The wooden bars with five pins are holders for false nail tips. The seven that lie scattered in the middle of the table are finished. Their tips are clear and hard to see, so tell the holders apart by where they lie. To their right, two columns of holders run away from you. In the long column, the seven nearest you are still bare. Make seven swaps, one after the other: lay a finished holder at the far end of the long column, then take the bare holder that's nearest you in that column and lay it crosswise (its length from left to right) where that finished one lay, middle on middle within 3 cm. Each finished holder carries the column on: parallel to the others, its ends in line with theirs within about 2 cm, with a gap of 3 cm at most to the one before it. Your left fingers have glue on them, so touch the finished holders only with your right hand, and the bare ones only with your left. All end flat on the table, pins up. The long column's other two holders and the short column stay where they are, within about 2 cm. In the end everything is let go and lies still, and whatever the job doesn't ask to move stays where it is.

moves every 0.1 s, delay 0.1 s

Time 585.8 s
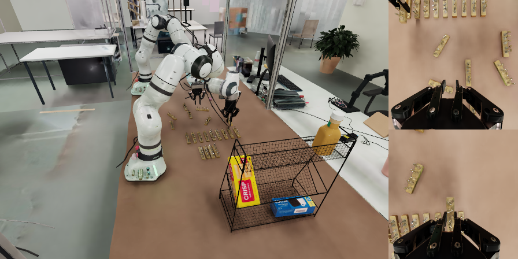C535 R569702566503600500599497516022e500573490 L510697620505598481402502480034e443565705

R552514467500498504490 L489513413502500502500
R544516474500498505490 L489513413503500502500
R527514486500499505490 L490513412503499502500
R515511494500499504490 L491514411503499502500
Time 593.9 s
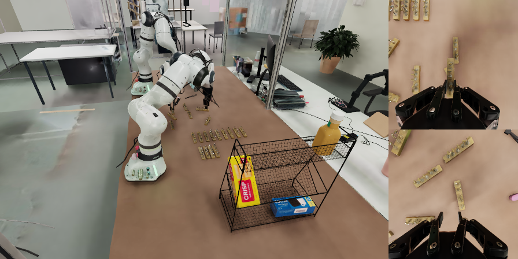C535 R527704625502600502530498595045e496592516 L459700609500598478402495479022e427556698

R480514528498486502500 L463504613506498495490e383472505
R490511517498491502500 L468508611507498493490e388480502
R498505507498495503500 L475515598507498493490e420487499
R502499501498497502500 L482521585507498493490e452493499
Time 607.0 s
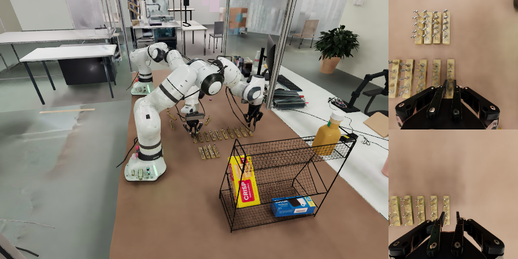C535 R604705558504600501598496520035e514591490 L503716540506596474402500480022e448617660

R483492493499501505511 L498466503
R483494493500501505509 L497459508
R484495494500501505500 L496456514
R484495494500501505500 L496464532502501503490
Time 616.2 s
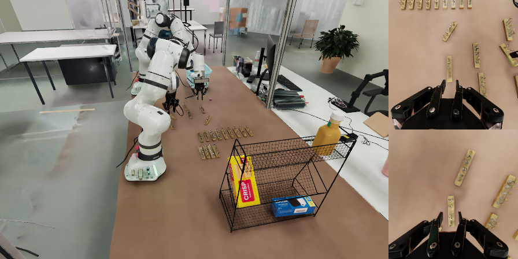C535 R459708608500600500579500562046e472571514 L516699647505595471402499480034e444564727

R501498499
R501497499
R501497499
R501498499
R501498499
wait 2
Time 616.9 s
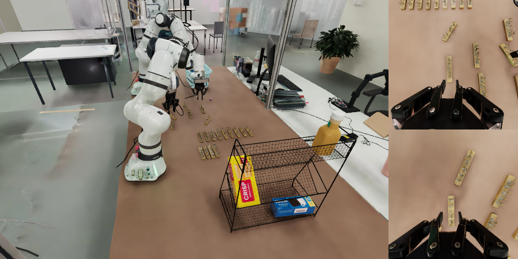C535 R459708608500600500579500562046e472570514 L516699647505595471402499480034e444564727

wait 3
R501508500
R502516500
R501523500
R499529502
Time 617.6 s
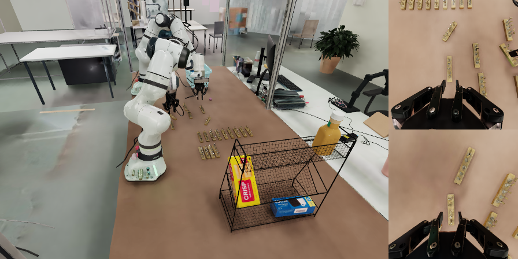C535 R460709607501600500579499561046e472571514 L516699647505595471402499480034e444564727

R497527504
R495523505
R495516507
R496511508
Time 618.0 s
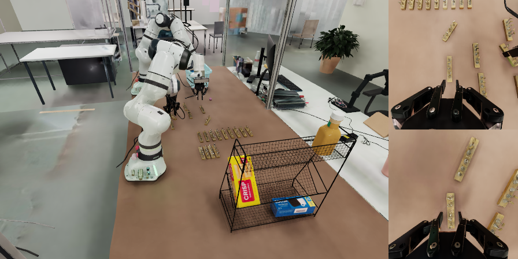C535 R460715605501600500579500561046e473573515 L516699647505595471402500480034e444564727

R496507508
R497506508
R497506508
R497506508
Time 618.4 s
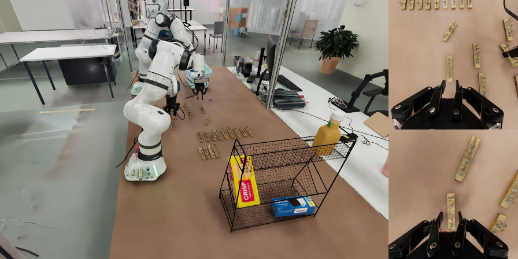C535 R460715605500600500579500561046e473573516 L516699647505595471402500480034e444564727

R498505507
R499504505
R500502503500500501460
R501500501500500501460
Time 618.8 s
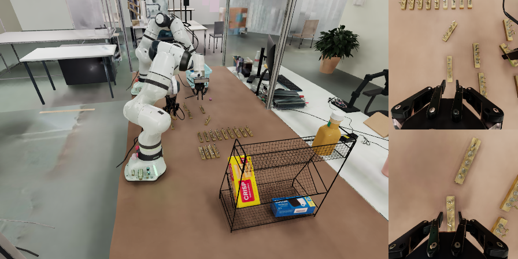C535 R459717607500600500579500562045e473575518 L516699647505595471402500480034e444564727

R501499500500500500460
R501498499500499500467
R500490497499499500477
R500484497499499500478
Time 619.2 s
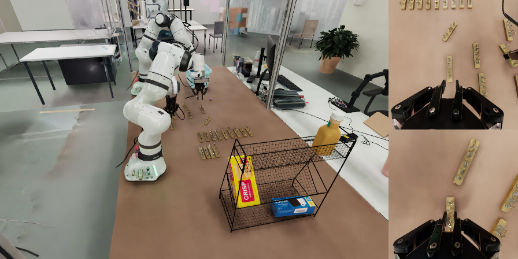C535 R459717608500600500579500561022e473575518 L516699647505595471402500480034e444564726

R500472497499499500478
R500461495
R506455490
R513453485497500500490
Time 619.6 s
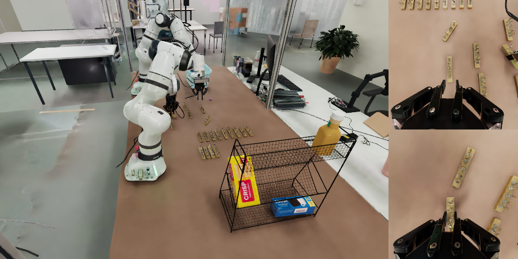C535 R459712610500600502579499561022e473573516 L516699647505595471402500480034e444564726

R530463477497501500490
R545474469497502500490
R563485460497503501490
R574492455496504501490
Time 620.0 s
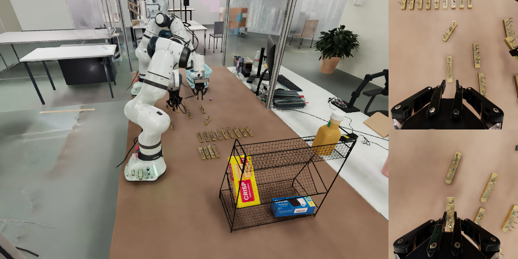C535 R468703609501600503581498558022e474569510 L516699647505595471402500480034e444564726

R580494453497505501490
R581494454497506501490
R579493456498506501490
R577493458499505501490
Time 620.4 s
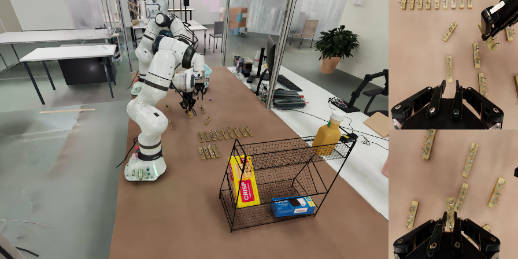C535 R495703600501600501586499551022e480567504 L516699647505595471402500480034e444564726

R576493460499505501490
R576493462499505501490
R577492465500505502490 L500500496
R577493467500505502490 L500500491
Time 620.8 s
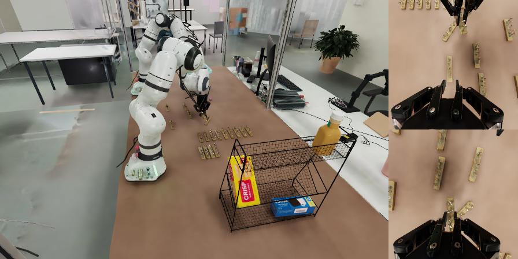C535 R521703589502600500590498544022e487567498 L516699647505595471402499480034e444564726

R578494469499505503490 L500500474
R577497470499505504490 L499501458
R577499472499505504490 L499501437
R577501474499506504490 L499502423
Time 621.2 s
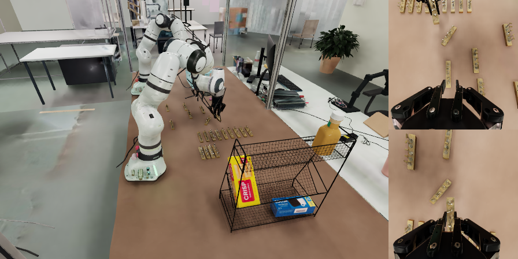C535 R548701579504600501593496537022e493569494 L516699639505595470402499480034e446566722

R578502474499506505490 L500503414
R578502476500506505490 L501504412
R579502477500505505490 L503505413
R580503477500505505490 L505506414
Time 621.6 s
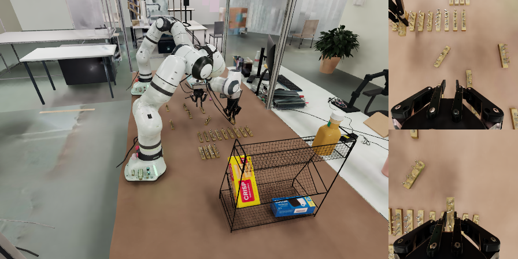C535 R573701570504600500596496529022e501575492 L513698612506595469402499480034e450571708

R579507478501505505490 L507507414
R579512480501505505490 L508508414
R568516484502504505490 L509509413
R558519488502503505490 L511510412
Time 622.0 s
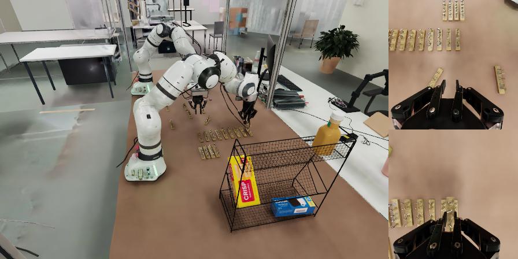C535 R598702561504600498598496522022e510586491 L511698584505595469402499481034e453580692

R538517495502502505490 L512514412
R522514500502500505490 L513518413
R509507504502499505490 L515522424
R502501505502498505490 L517525435
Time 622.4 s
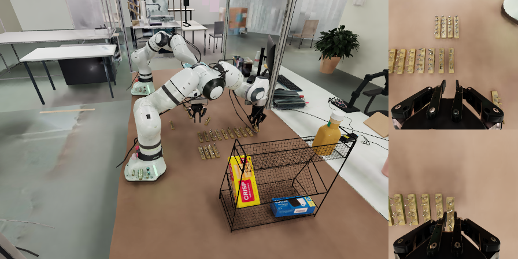C535 R611708557504600498598497518022e517598492 L509700557504595470402498482034e453595675

R498497505502498505490 L519523458502498498500
R496496505502498504490 L521519475501498498500
R495496504501498504490 L522512491501498498500
R494497503501498504490 L521506500
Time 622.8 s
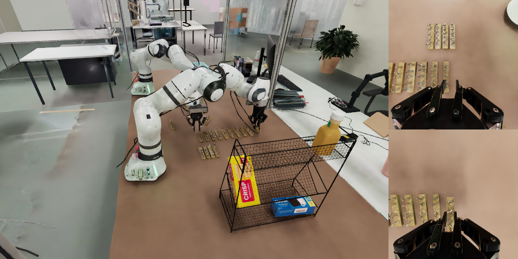C535 R612708558503600499598497518022e518600493 L509706542504595470402499482034e450611663

R495498502501498504490 L519501505
R497499501501499503490 L515500506
L512499506
L511500506
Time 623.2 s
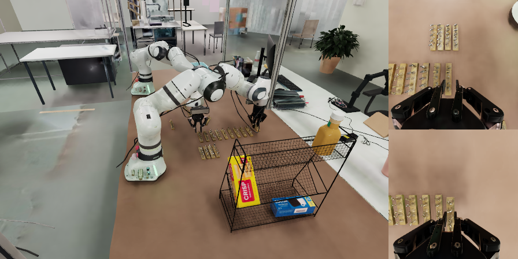C535 R611707558500600499598500519022e518601493 L512707542505595470402499480034e450614662

L508501505
L505501503
L502501501
hold
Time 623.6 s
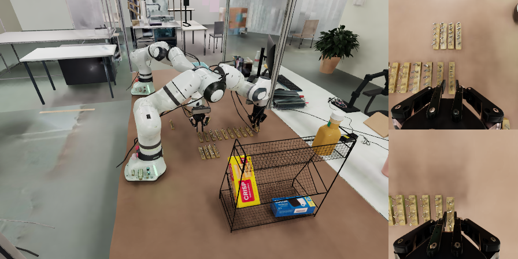C535 R611708558499600500598501519022e518601493 L514707543507596471402501480034e450615662

hold
hold
L498499499
hold
hold
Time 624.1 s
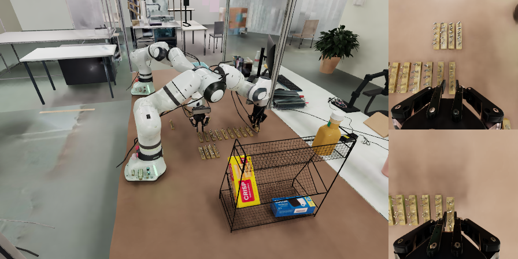C535 R611708558499600500598501519022e518601493 L514707543506596471402500480034e450616662

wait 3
R500507500
R501515501
R501521501
R502525502
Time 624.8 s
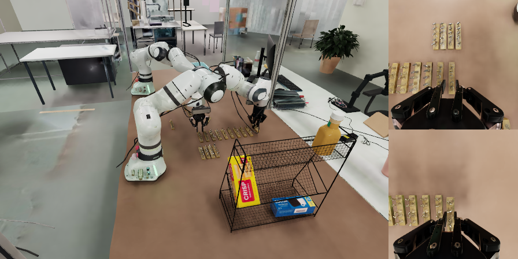C535 R610709558498600500598502519022e518602493 L514707543506596471402500480034e450616662

R504522503 L500508501
R507517504 L499517501
R509510505501500496490 L499523500
R509505505501500496490 L500526499
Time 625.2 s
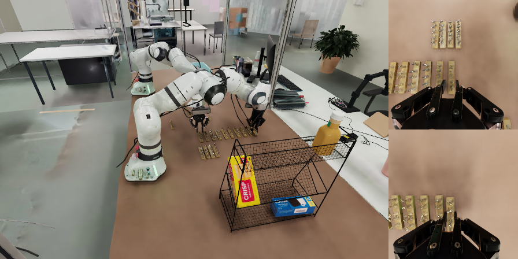C535 R609715557496600499598504519022e519605493 L514709543505596472402500480034e450617662

R509503505501500496490 L502521497
R509502505501500496490 L503514495
R509502505501500496490 L504507493
R508502505501500496490 L504501492
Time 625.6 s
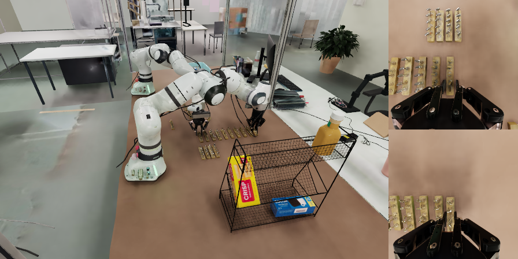C535 R609715558496600500598504519022e519605493 L513716545504596473402498481034e451620662

R507503503500499497490 L504499492498500498500
R505503502 L503499492
R503501500499500498514 L502499493
R503500500499500498513 L501500494
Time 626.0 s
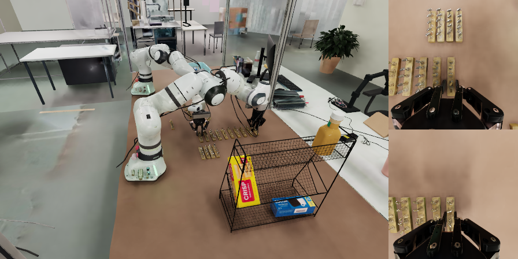C535 R611716559498600501598501519022e519606494 L514716544504596472402499481034e450621661

R501493499499500499513 L500500495
R501487498499500500506 L501500496
R500475497 L502500498499500499466
R498465496 L502500499500499499466
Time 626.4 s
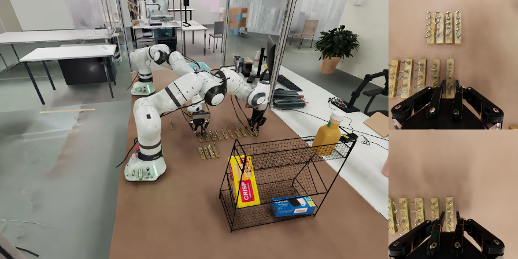C535 R612715560500600501598500519035e519605494 L513716543505596471402499481033e450622661

R495459495 L502500501500499499469
R491457494498500502500 L502500501500500499478
R489467494498500503500 L501495501500500500478
R486478494498500504500 L500489501501500500478
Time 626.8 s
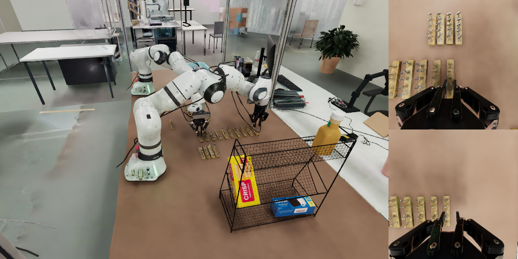C535 R615706560503600502598497519034e518602494 L514716543506596471402500481022e450622661

R485488493498500504511 L499477502
R485494493498500505511 L499465502
R481496494499501505509 L494458507
R479496496499501505500 L489456512
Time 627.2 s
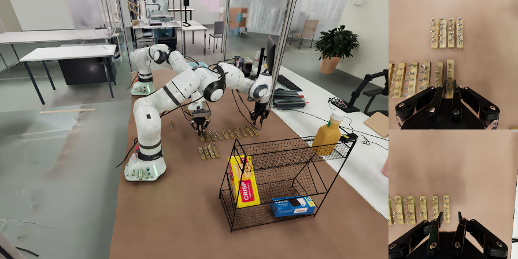C535 R615703560503600501598497519045e517600494 L516711541507595469402501481022e450620661

R463495501501504505500 L475466529503499503490
R449495506502507505500 L464476545503498504490
R428493513504512504500 L450486564503498504490
R412492516505515503500 L439492580503498504490
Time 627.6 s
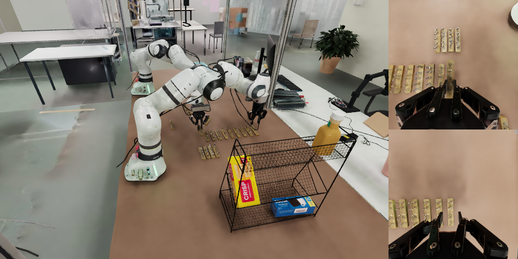C535 R609704563501600503599498517046e516597493 L513702543508594468402502481022e451609665

R399491516506517503500 L430495592504498503490
R391491513506518503500 L420500603506498503490
R388491509506518503500 L410507609507498503490
R389491506505519502500 L405511612508499503490
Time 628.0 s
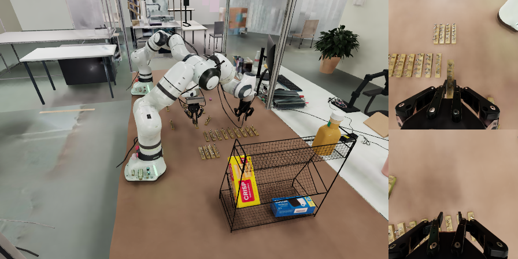C535 R586703575501599512600499503046e509584493 L503698558509593465402501479022e451589678

R391492504505519501500 L408508612507498503490
R393493504505519501500 L417500608505497501490
R395497503505519500500 L426494605504496500490
R398500503505519500500 L430492602504496499490
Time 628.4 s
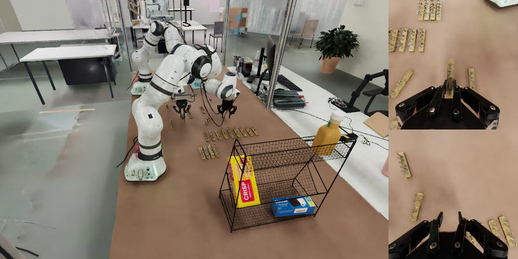C535 R558703584503598519599500488046e498573494 L481702582505594468402498480022e444572689

R412504499505517500500 L437494593505496499490
R427507495503515499500 L443497585505496499490
R452506488501512499500 L456506567504496499490
R471504484500509499500 L467513552504496499490
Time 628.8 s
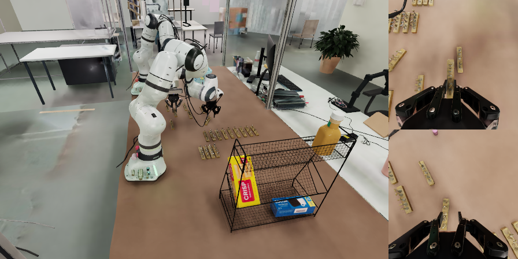C535 R533706591506597525597501474046e488568498 L465702602505595469402499480022e434561697

R486499482499506500500 L478521536503497499490
R494497481499504500500 L485526525502497499490
R496495482499504500500 L487527517502497500490
R494495483499503500500 L487529512502498501490
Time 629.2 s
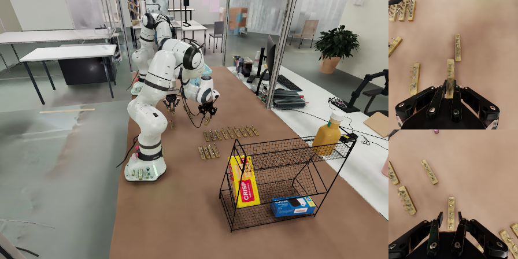C535 R529708591507596526596501471046e486567500 L461707610507595470402501478022e431559695

R493495483499503500500 L487525509
R492495483498503500500 L490521507
R493496485 L492513506
R495497488 L492507506
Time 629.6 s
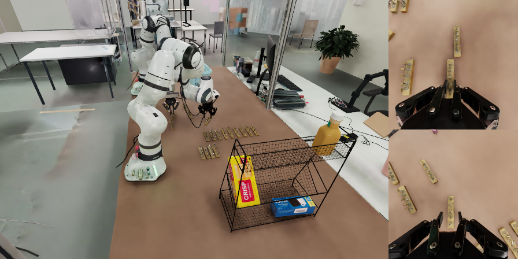C535 R529707589508596526595501469046e485566499 L460714611507595471402501479022e432562689

R496499493 L492503506
R498500497 L492502506
L491501507
R501502502 L491501507
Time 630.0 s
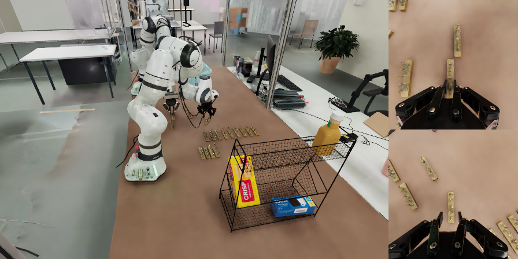C535 R527706586508597524595500468046e483564498 L461715611508595471402501478022e432563687

R501502502 L491501507
R501502502 L493501507
R501502502 L495500505
R500502503 L497499504
